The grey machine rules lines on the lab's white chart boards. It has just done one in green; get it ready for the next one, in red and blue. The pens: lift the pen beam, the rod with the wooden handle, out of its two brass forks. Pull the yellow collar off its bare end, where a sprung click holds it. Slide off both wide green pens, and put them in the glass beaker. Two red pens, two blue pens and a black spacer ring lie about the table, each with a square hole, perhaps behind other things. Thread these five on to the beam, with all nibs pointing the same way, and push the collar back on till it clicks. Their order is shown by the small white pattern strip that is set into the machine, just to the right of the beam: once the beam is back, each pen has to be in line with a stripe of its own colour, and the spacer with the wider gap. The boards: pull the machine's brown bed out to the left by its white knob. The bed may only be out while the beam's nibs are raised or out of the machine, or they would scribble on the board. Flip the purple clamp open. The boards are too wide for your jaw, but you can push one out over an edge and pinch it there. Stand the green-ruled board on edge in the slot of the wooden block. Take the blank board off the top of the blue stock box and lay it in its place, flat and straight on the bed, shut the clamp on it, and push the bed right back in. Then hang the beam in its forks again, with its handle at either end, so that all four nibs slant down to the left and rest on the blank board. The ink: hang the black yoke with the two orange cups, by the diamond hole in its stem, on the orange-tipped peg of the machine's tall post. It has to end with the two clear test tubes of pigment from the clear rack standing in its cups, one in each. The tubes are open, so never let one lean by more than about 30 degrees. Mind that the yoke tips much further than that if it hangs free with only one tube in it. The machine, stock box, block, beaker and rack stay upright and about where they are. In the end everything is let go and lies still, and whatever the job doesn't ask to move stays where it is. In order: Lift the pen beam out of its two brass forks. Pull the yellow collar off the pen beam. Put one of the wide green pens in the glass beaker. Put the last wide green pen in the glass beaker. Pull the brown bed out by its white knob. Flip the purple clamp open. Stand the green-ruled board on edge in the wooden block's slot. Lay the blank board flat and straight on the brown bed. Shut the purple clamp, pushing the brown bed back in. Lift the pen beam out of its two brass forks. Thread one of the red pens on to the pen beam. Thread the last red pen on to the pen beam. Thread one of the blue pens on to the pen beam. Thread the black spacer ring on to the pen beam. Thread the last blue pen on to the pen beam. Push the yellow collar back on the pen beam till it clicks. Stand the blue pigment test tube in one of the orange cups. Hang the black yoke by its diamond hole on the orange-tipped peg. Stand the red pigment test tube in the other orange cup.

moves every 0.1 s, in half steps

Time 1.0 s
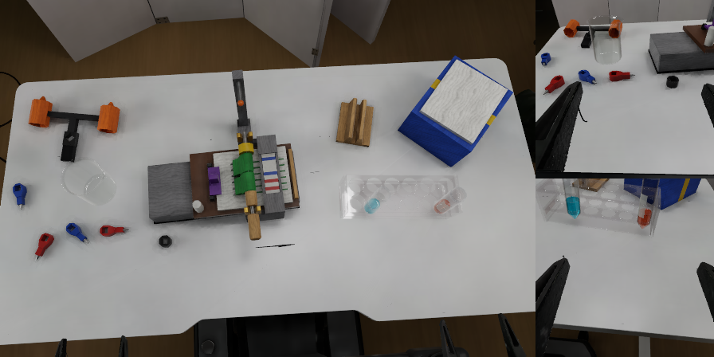C573 R588691243491514599599494510094 L425687236498502600600503502095

R487490511494490502460
R477480523490478505460
R441472545482464505471
R409462559478450503490
R430478564478474501500
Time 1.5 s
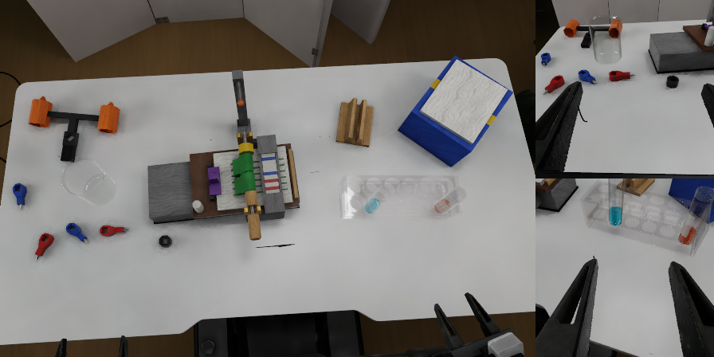C573 R578685253470524592595499532051 L425687236498502600600503502095

R433488544488484499500
R390484542494472498500
R353486554498474498500
R343506558496484494500
R351522544500498492500
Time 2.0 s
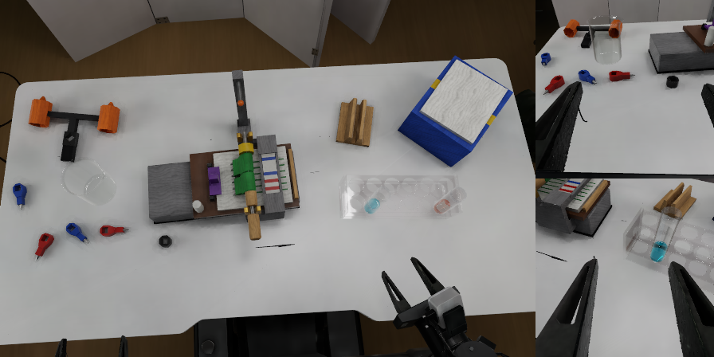C573 R552681267462525589592500540051 L425687236498502600600503502095

R356528536506506492500
R349528522510508497500
R351528516514512501500
R349528510518514505500
R351530508518518509500
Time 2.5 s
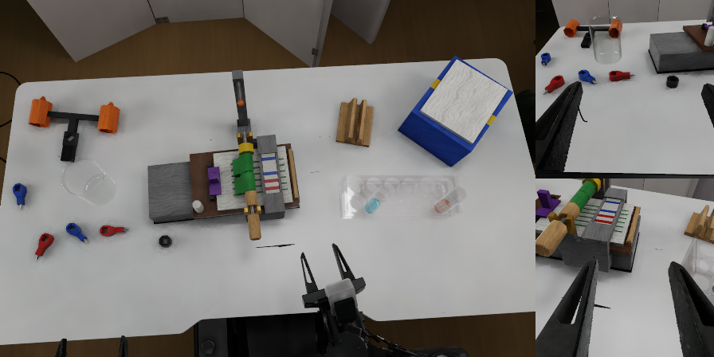C573 R518686273476513596597497525051 L425687236498502600600503502095

R359532506517518513500
R369532507517520517500
R406532505511516515500
R432528502505510512500
R468510500504506508500
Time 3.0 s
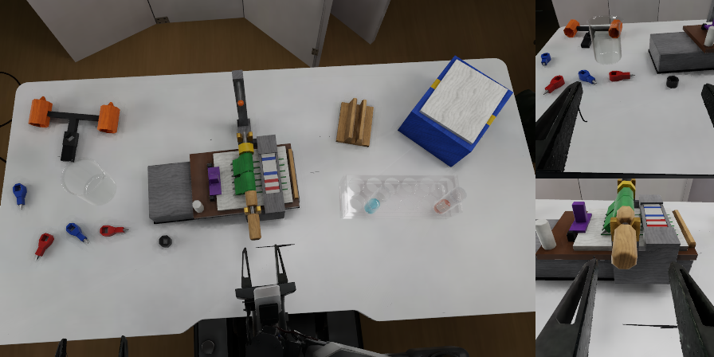C573 R496694276489502599599502511051 L425687236498502600600503502095

R486498497
R496494496
R498496496
R498494498
R498494498
R498496498
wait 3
R499506522
R498514544
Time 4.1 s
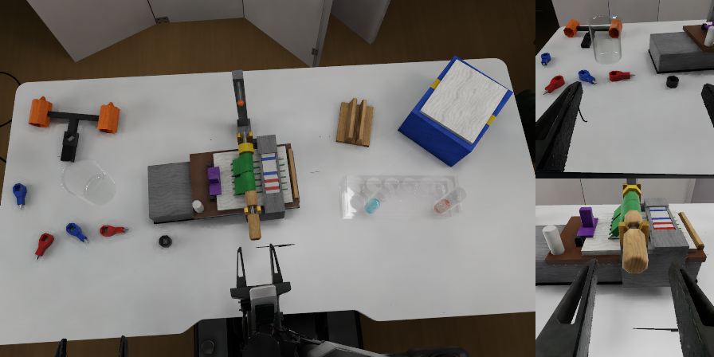C573 R494693277489500599599506511051 L425687236498502600600503502095

R499514560
R499516562500504496500
R499508554
R497506548
R500506530
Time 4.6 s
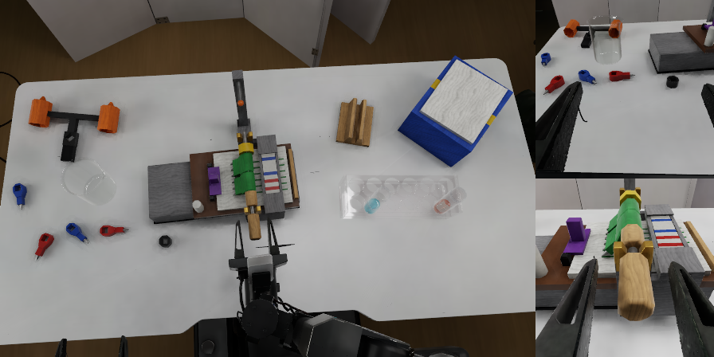C573 R493695289491500600599505509051 L425687236498502600600503502095

R501504514
R500504504
hold
hold
hold
hold
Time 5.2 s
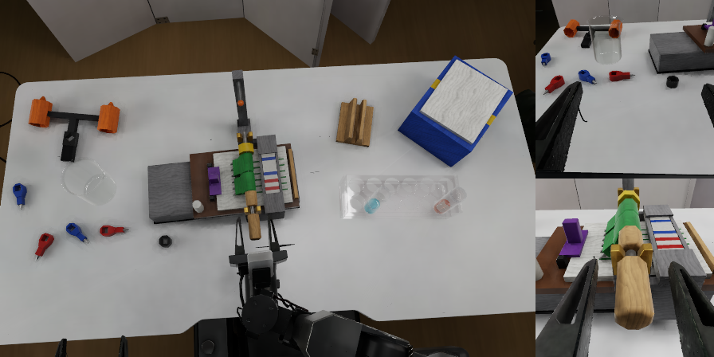C573 R493695290491500600599505509051 L425687236498502600600503502095

hold
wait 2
R500500500498500500460 L506496504493502490461
R500500500498500500460 L510492507483506479461
R500496500500500500465 L515480515472506462475
R502498500500500500479 L527468523467510452494
